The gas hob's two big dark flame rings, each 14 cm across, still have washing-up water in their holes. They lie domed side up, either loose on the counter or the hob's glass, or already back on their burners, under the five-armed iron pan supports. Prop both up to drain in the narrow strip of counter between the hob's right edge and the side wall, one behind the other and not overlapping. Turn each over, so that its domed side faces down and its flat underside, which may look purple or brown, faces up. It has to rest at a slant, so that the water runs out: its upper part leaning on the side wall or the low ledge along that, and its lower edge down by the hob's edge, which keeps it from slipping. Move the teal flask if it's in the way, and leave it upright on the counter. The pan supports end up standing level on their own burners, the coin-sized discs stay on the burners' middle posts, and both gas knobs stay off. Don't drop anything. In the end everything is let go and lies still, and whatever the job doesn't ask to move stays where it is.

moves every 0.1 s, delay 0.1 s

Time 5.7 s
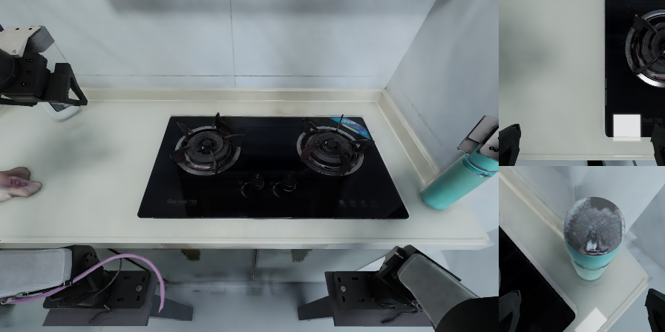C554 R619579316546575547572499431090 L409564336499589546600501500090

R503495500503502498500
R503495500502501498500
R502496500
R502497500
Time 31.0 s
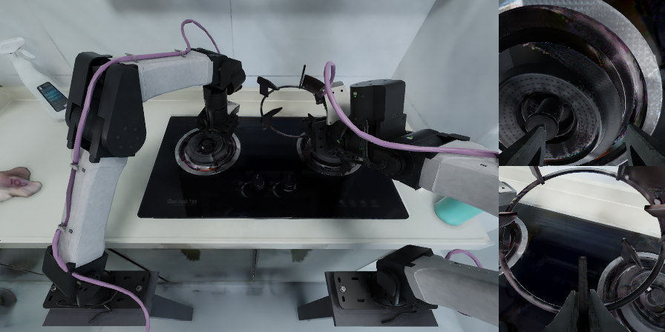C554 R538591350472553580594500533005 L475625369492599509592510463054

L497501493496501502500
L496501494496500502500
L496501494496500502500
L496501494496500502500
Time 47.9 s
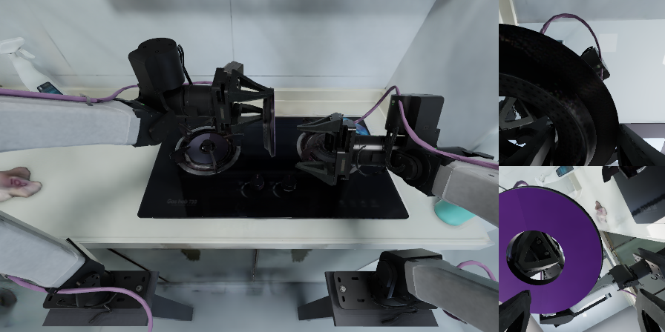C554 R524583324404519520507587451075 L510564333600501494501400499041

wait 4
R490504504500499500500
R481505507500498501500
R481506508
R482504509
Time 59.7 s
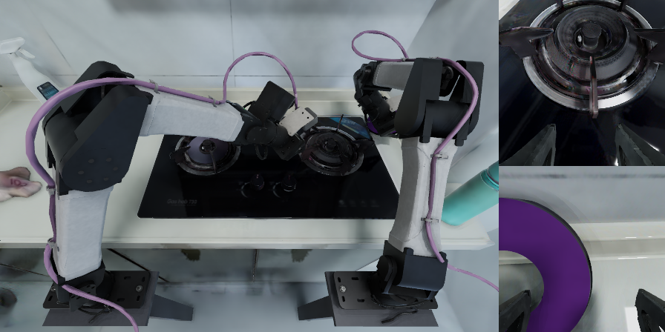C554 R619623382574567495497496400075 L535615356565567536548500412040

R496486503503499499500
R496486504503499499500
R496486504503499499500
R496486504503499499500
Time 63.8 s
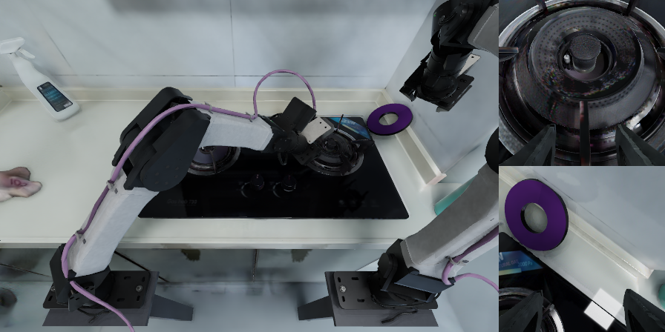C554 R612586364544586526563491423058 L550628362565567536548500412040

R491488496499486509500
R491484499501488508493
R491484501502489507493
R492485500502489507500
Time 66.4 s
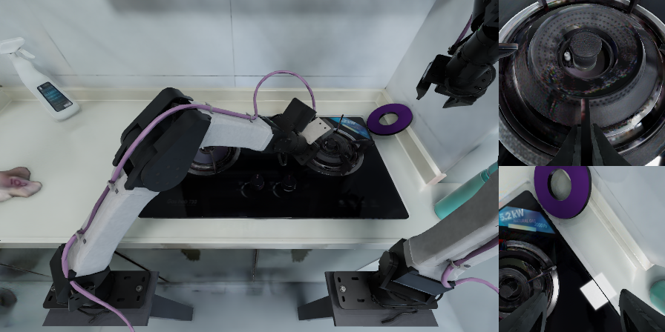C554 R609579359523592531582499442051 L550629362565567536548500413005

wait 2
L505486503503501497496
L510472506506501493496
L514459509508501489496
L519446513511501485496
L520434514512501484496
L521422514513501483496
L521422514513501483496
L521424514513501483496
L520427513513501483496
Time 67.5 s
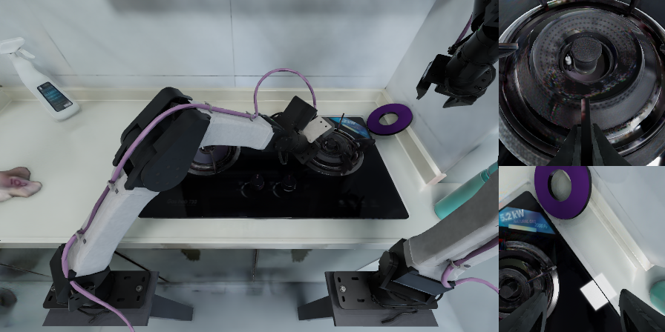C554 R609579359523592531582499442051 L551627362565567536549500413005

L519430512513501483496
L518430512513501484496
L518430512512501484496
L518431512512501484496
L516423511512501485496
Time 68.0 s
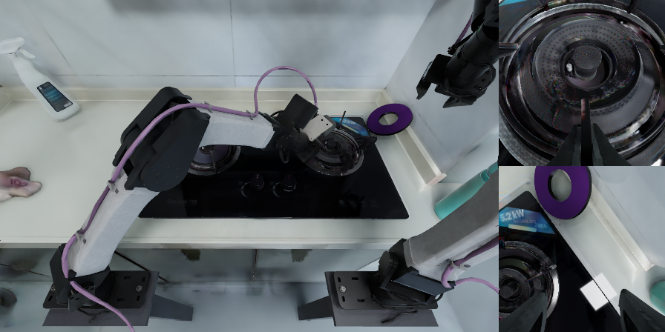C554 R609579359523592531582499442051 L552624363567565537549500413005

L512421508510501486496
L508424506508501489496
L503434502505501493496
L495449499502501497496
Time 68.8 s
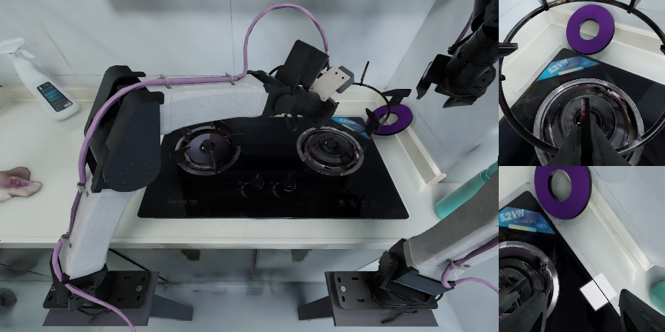C554 R609579360523592532583499444051 L551589363574553542547503412005

R474543509489484505500 L452504501
R473549510487483506500 L454508502
R474552510486483507500 L458508500501502500496
R474552509486482507500 L461504498502503499496
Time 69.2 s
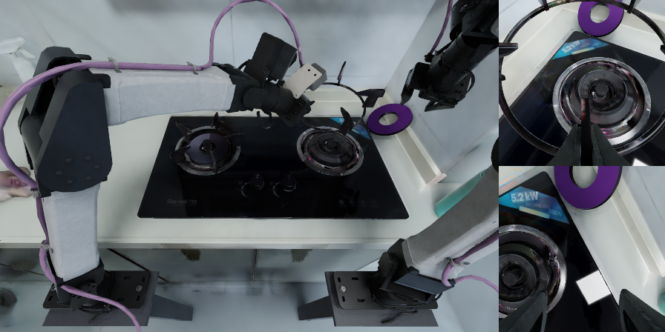C554 R601588363514595528590499457051 L533591363571557542549503413005

R473551507487482506500 L462500497503504498496
R472551506487482506500 L462498497504504497496
R472551506487482507500 L462498498504504497496
R473551506487482507500 L462501498503504497496
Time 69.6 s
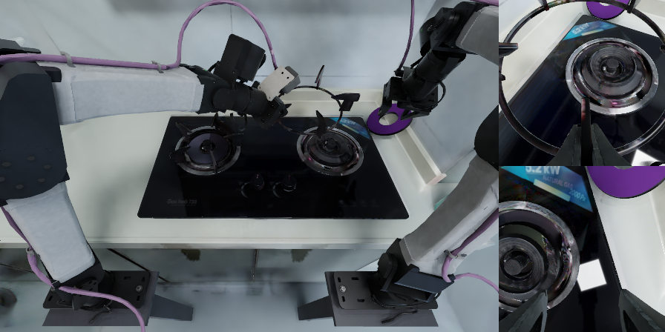C554 R595598366507597522596500471051 L521591362570558542549504413005

R473550505487482507500 L462504497502504498496
R472548504487482507500 L461506496502505498496
R471546505487482507500 L461508495501505499496
R479534503490486505500 L476508495501505498496
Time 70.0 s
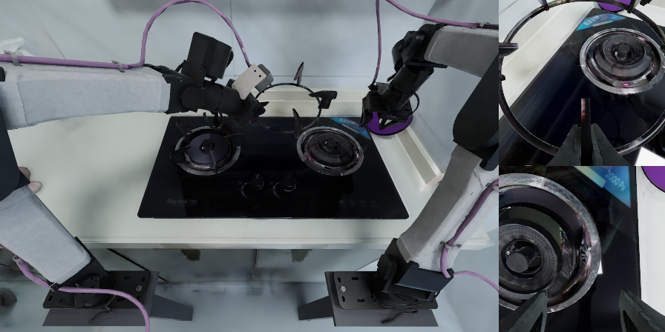C554 R587612369498599511599503489051 L504589362570557544549506413005

R481531502491487505500 L479508494501505498496
R483529499491488505500 L481510492500506499496
R482530500490489505500 L480512491499506499496
R485528496490491504500 L485511494499505499496
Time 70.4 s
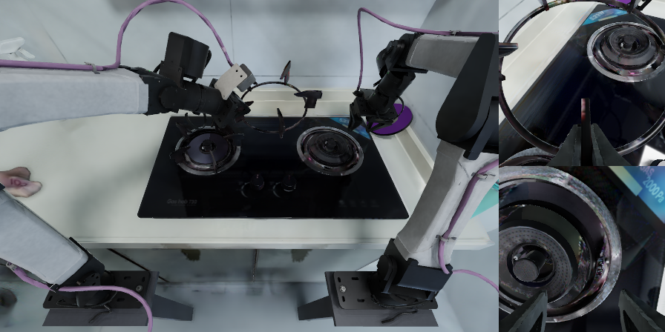C554 R582617373494600508600506499051 L497589362570555544549508413005

R489522493491494503500 L487512494498504499496
R493515491493496503500 L489514491497505499496
R495513491494497502500 L489516490496505499496
R495513491493498502500 L489516491496504500496
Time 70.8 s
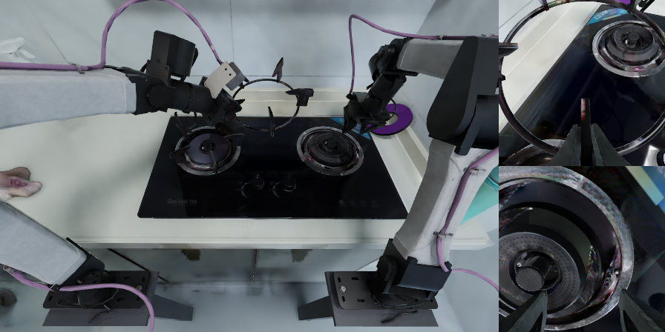C554 R581619373493600506600507503051 L493588363571555545548510413005

R495513491493498502500 L491516492496504500496
R495512491494499502500 L492516491496504500496
R496510492495499502500 L492517490495504499496
R497505495497499501500 L491518490495504499496
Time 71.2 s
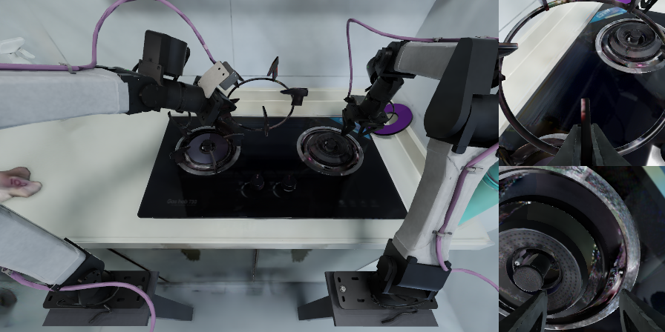C554 R580622372492600502600508504051 L489587363570554546548511413005

R498503496 L494517490495504499496
R499502497 L498517491495504499496
R500501499 L500516490495504499496
L501516490494504499496
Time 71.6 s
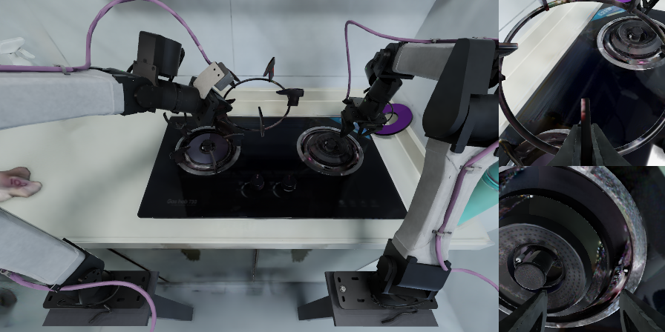C554 R579622371491600500599509505051 L487588363570554546548511413005

L501517491494504499496
L501516491494504499496
L501515492495503500496
L500512495496502500496
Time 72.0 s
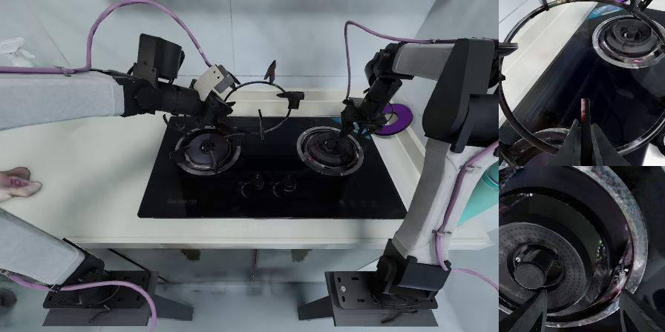C554 R579622371491600500599509505051 L487589361572555543547509412005

L500508498
L500505500
L500505501
L500505501
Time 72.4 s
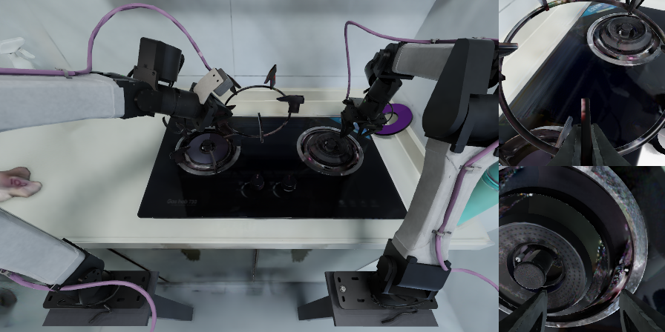C554 R579623371491600500599509505051 L487590360573555541545507411005

L500505501
L500505501
L500504501
L500503501
hold
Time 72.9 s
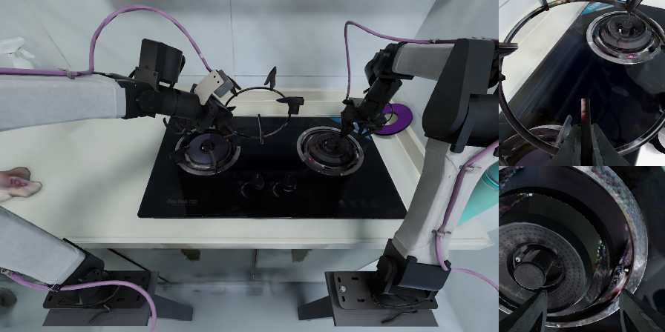C554 R579623371491600500599509505051 L487591360572556541545506411005

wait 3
R500503499
R500506499
R500507498
R500510498
R500511497
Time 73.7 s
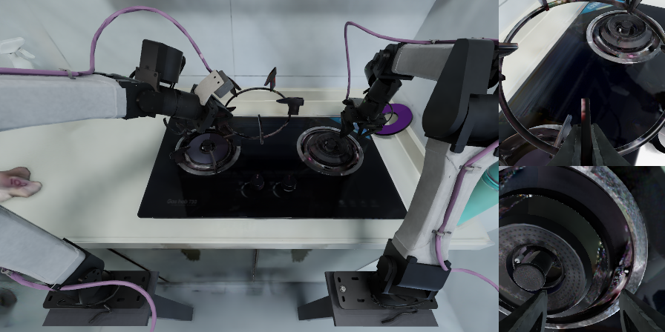C554 R579623371491600500599509505051 L487592360572556541545506411005

R501510497
R501511498
R500512498
R500513499
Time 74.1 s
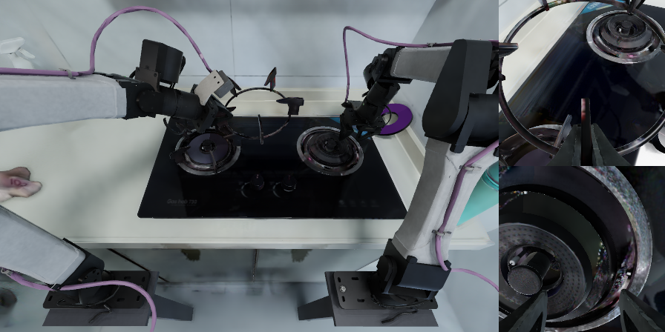C554 R579625371491600500599509505051 L487592360572556541545506411005

R500514499
R500514499
R500514499
R500514498
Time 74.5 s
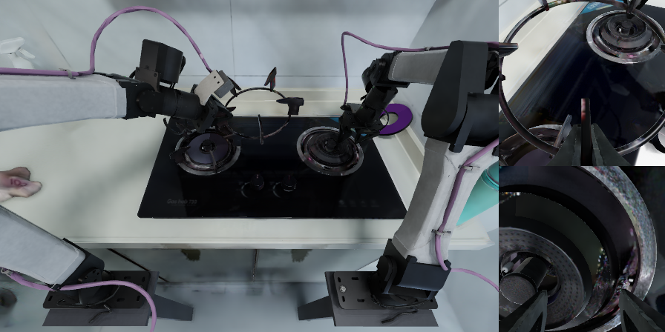C554 R579628371491600500599509505051 L487592360572556541545506411005

R500514499
R500514499
R500514499
R500514498
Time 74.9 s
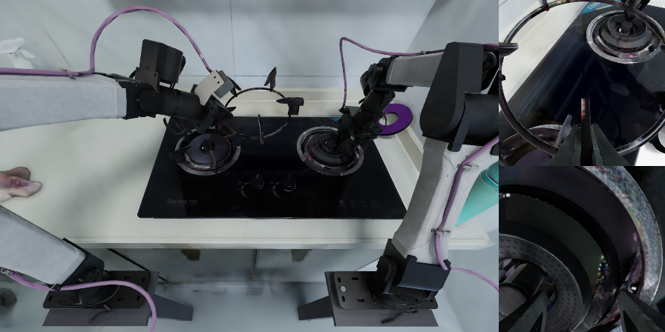C554 R579631371491600500599509505051 L487592360572556541545506411005

R500514498
R500511498
R500508498
R500500500
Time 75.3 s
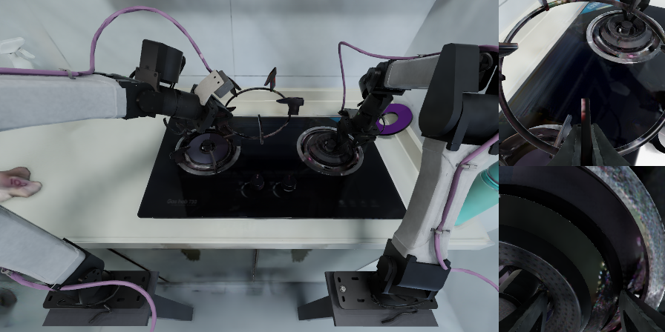C554 R579633371491600500599509505051 L487592360572556541545506411005

R500500500
hold
hold
hold
hold
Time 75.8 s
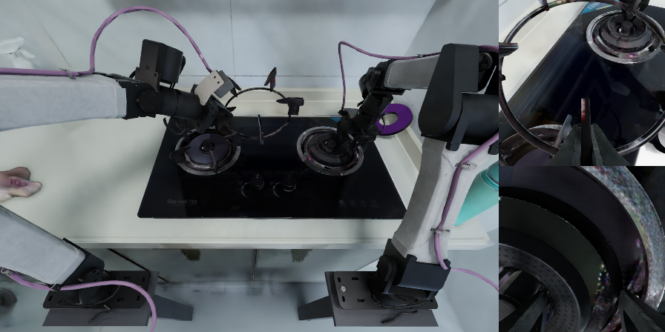C554 R579633371491600500599509505051 L487592360572556541545506411005

R500500500501500500460
R500500500501500500460
R501501500500500499460
R501501500500500499460
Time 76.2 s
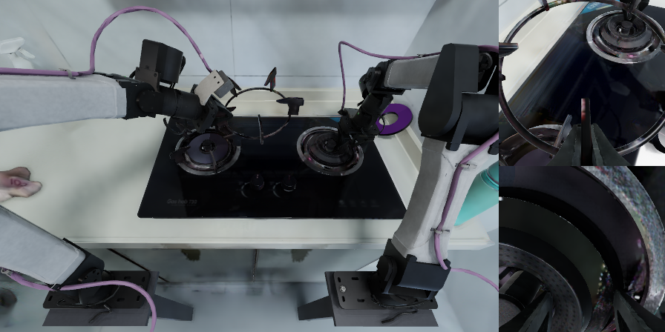C554 R579633371491600500599509505043 L487592360572556541545506411005

R501501500500500499460
R499490503502500501490
R497479505504500502490
R497471505504500502490
R497463505504500502490
R497452505504500502490
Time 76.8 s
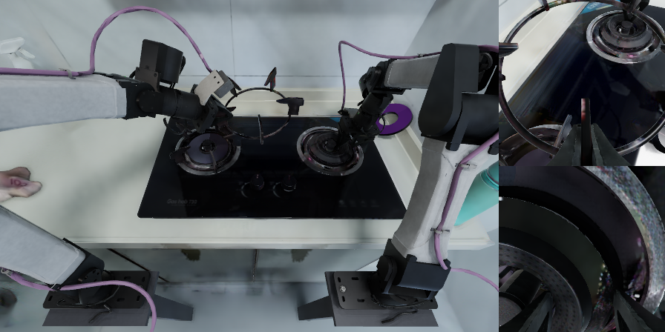C554 R579632371491600500599509505043 L487592360572556541545506411005

R496444504505500502490
R493444493504499502490
R490445482504498502490
R487456469504496502490
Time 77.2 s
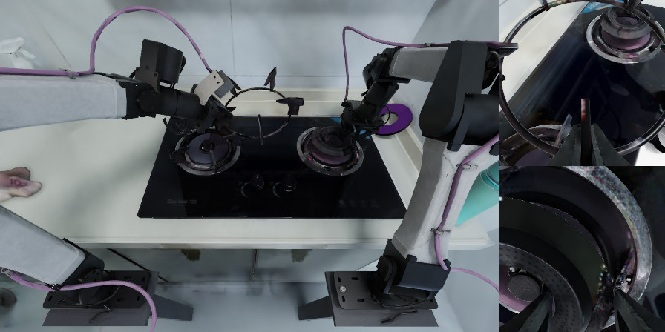C554 R579624371491600500599509505043 L487592360572556541545506411005

R483469460504494502490
R480483456503493502490
R480490460504493502490
R482491467507493502490
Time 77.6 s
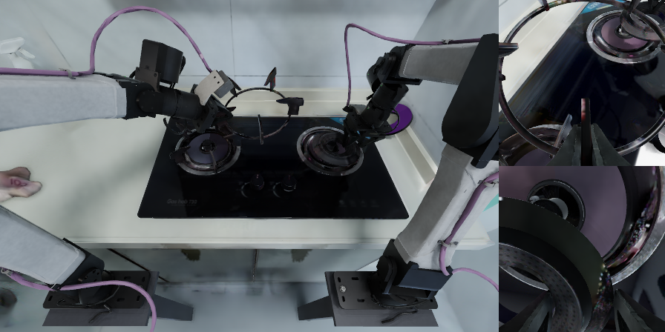C554 R575620357490599496599510509043 L487592360572556541545506411005

R483490470508493502490
R483489471509493502490
R482490471508493502490
R482492469508493502490
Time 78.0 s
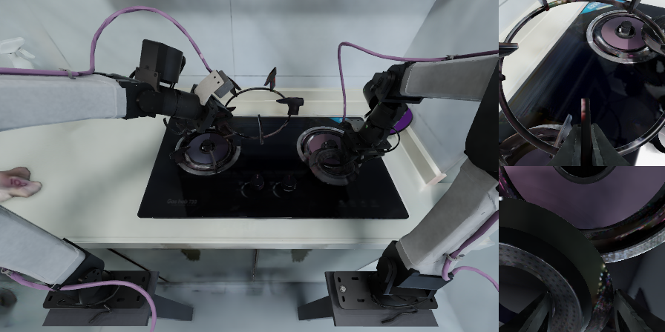C554 R571622344490599495598510515043 L487592360572556541545506411005

R483494468507493502490
R484497470506494503490
R485499473506494503490
R488498485506496503490
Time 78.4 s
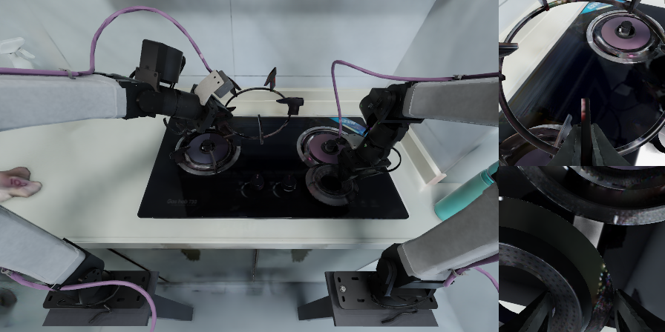C554 R567624331491599496597510522043 L487592360572556541545506411005

R490502493506497503490
R492506500506498503490
R493504502506498503490
R493505503505499503490
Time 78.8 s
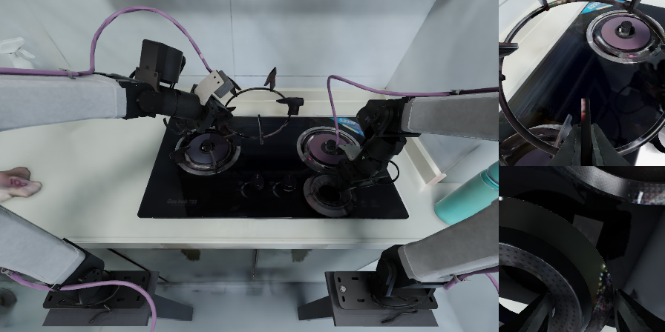C554 R566628326491599496596510524043 L487592360572556541545506411005

R493505505505499503490
R494506505505499503490
R494505504503499503490
R495505502502499502490
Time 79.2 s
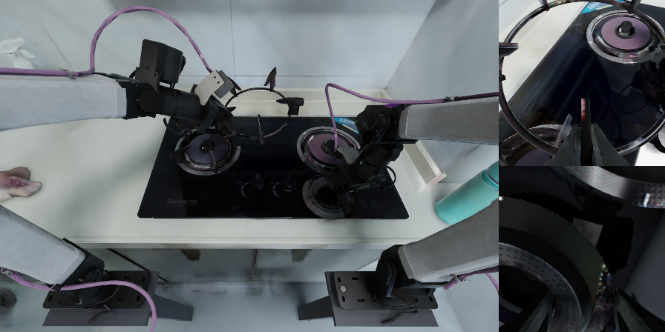C554 R565631326491600498596509525043 L487592360572556541545506411005

R496504502
R497505500501499501490
R498505499501499500490
R498505499
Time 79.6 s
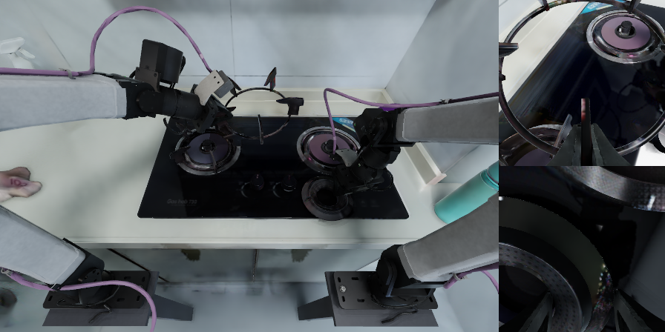C554 R566633327491600498596509525043 L487592360572556541545506411005

R498502499
R497499501
R497499500
R497499500
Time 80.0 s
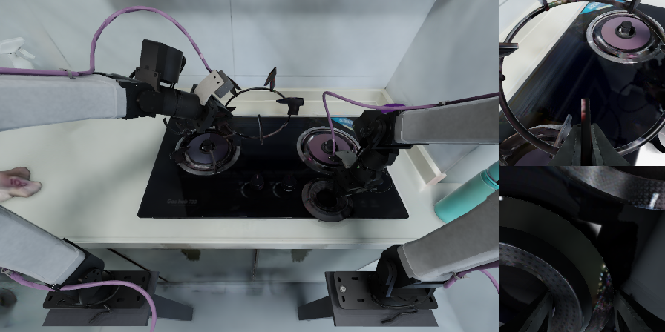C554 R566634326492600498596508526043 L487592360572556541545506411005

R497499500501500501524
R497499500501500501524
R497499500501500501521
R497499499
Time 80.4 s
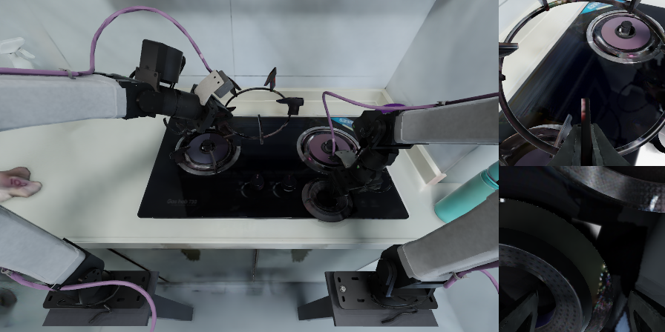C554 R566634327492600499596508526065 L487592360572556541545506411005

R498499499
R498499500
R499499500
R499499500
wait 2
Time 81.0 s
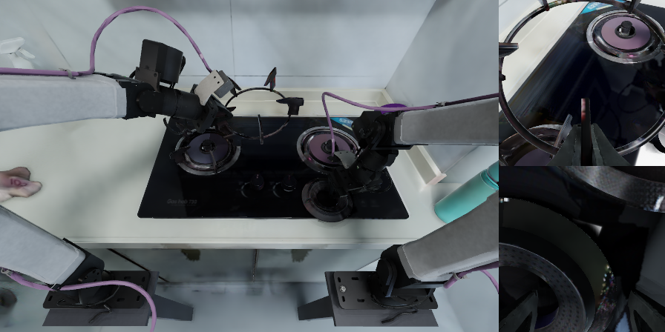C554 R565634326491600499596509526065 L487592360572556541545506411005

hold
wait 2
R501485500
R501471500
R504458501501500501500 L515502500
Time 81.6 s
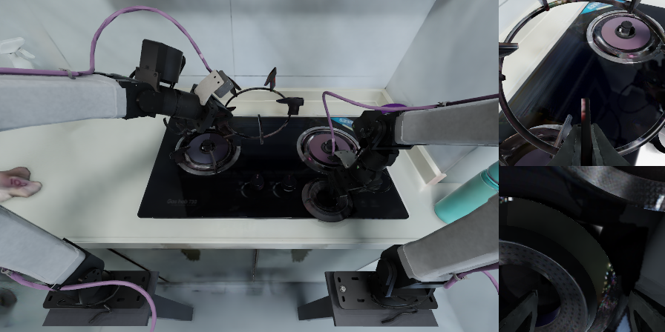C554 R565632326491600499596509526065 L487592360572556541545506411005

R507453503502501502500 L529505501499500501496
R514456500502502504500 L540507502499499502496
R520461497502503506500 L549507500498499501496
R524464497503502509500 L548505500
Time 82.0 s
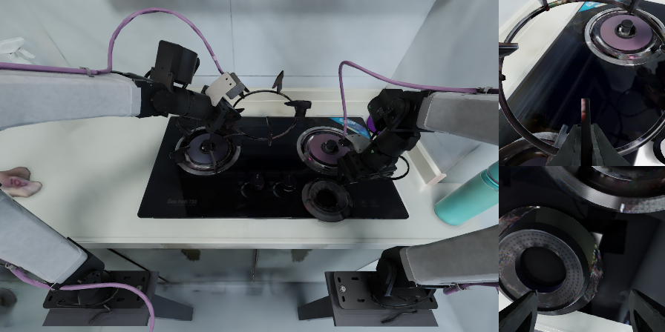C554 R568619328488599506597510523065 L495594361571559539545506411005

R524464499505501510500 L545503504499496500496
R523464502507500511500 L543502506499495500496
R522463503509500512500 L544501507500494500496
R521462504510499512500 L544502504499495500496
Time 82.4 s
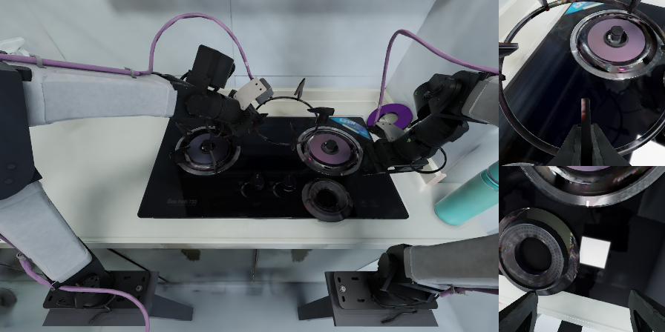C554 R579607329479597514597518516065 L512597362569561538544505411005

R521462504510499512500 L544504503499495500496
R520461505510499512500 L543506502498495501496
R520463505510499513500 L542508502497495501496
R520465505509499514500 L542509501497495502496
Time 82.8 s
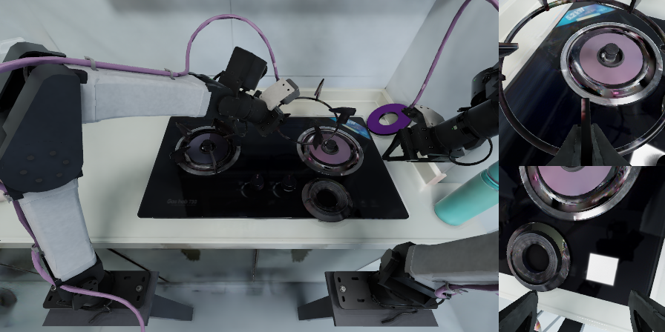C554 R587596330473593526596524514065 L525599363569562538545505411005

R520467504509499515500 L542509501497495502496
R519467505509500515500 L541509500497495502496
R519466505510500515500 L541510499497495502496
R509476503507498512500 L535517499497495502496
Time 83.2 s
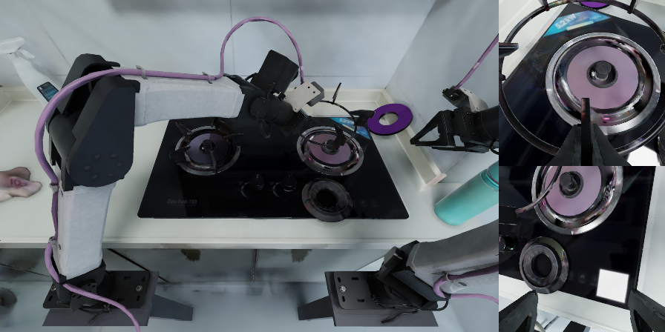C554 R597586332464586536593533513065 L539602364567564538546503411005

R501487502504497509500 L530523499498495502496
R494495500501497506500 L519531499498496502496
R495498501501497505500 L511536499499496502496
R498498502501498504500 L506536500500496501496
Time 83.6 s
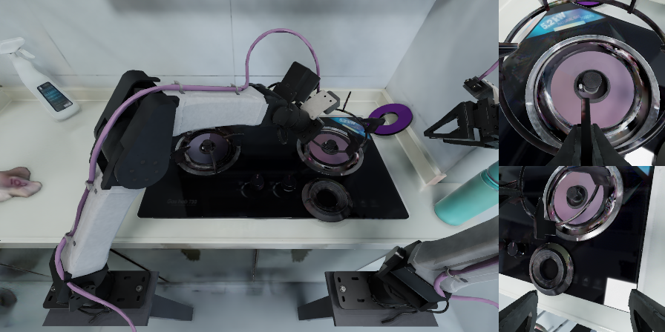C554 R599582332460582540591538514065 L548610363565566536547502412005

R499498502501498503500 L506531501502496499496
R500499502 L507521500502497498496
R500499502 L506519498502498498496
L506518496
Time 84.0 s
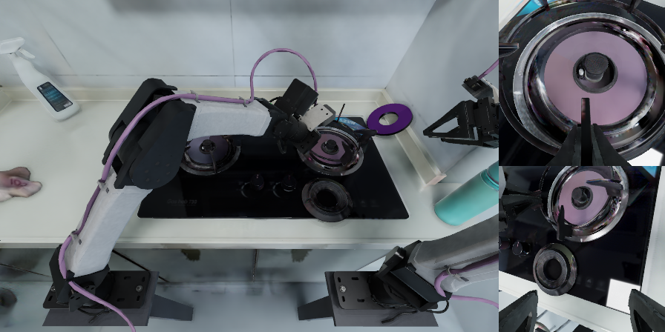C554 R598581332457581539590540516065 L548619364563568537549502413005

L505514495
L505515494501499499496
L504516494500499499496
L504516494
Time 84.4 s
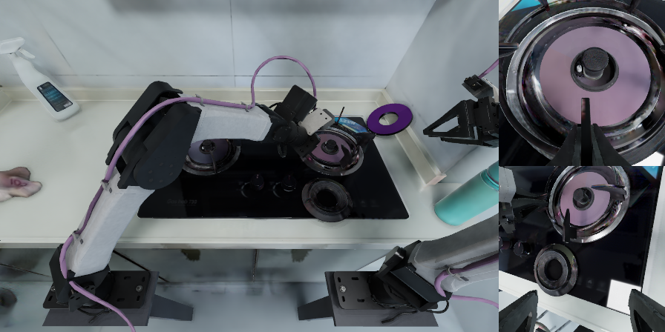C554 R598581332456581540590541516065 L549623364564568537548502413005

L503514494
L503514494499500499496
L503515493
L503515493
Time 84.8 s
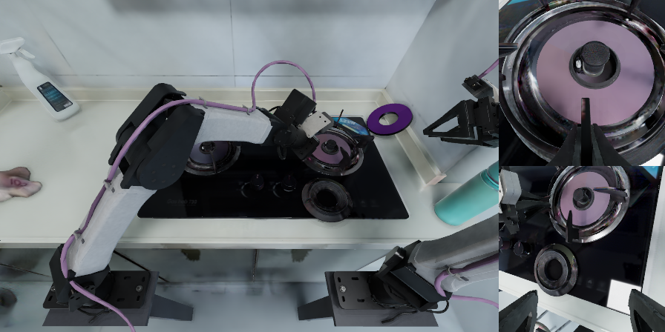C554 R598581332456581540590541516065 L549625364564568536549501413005

L503516493499500500496
L503514493
L503511493
L503507493
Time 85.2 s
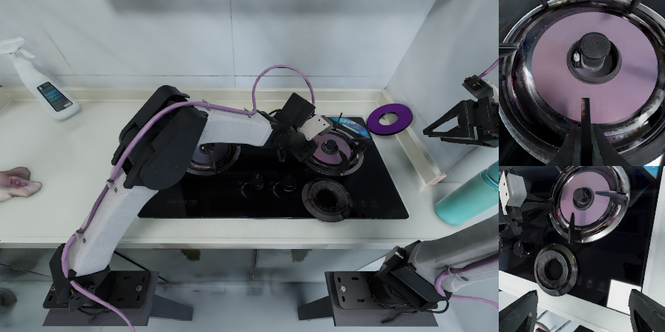C554 R598581332456581540590541516065 L549627363563569536548501412005

L503506494
L503506494
L503506494
L503506494
L502505495
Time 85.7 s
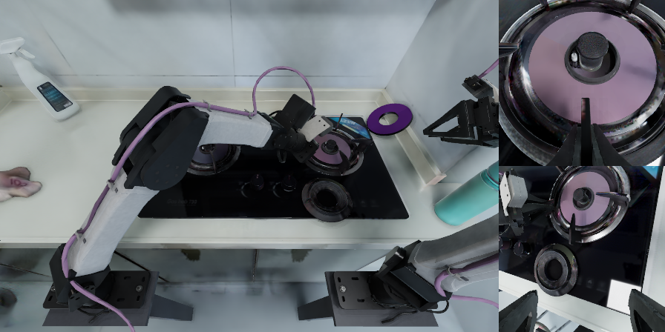C554 R598581332456581540590541516065 L549628363564568536548500412005

L500504498
L498503500
L497503502
L497502502
